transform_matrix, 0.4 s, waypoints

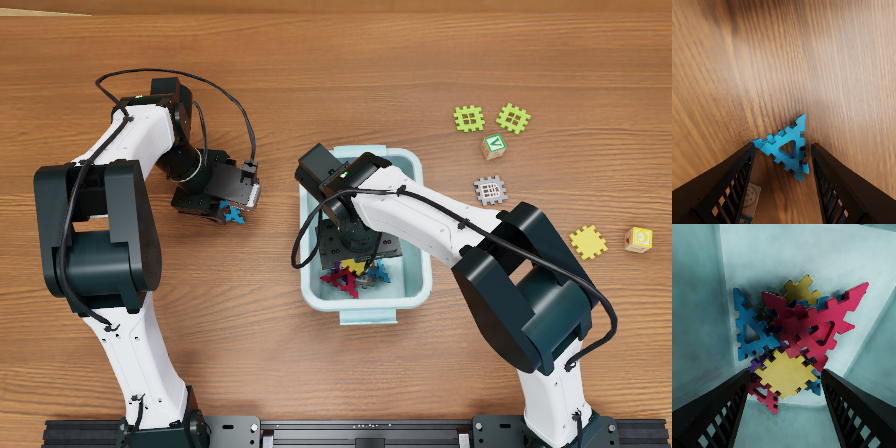R 276 7 32, -3 -1 -100, 18 -98 1, 70. L 368 225 21, -8 -29 -95, -97 25 1, 56. Camera 13 33 896, 34 1 -94, 0 -100 -1
right matrix: 0.983 0.178 -0.035 0.276 0.177 -0.984 -0.012 0.007 -0.036 0.005 -0.999 0.032; gripper: 0.070
left matrix: -0.240 -0.967 -0.083 0.368 -0.922 0.253 -0.294 0.225 0.305 0.006 -0.952 0.021; gripper: 0.056

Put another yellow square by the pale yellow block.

right matrix: 0.983 0.178 -0.036 0.276 0.177 -0.984 -0.012 0.007 -0.038 0.006 -0.999 0.030; gripper: 0.056
left matrix: -0.244 -0.967 -0.070 0.373 -0.922 0.253 -0.293 0.225 0.301 -0.007 -0.953 0.029
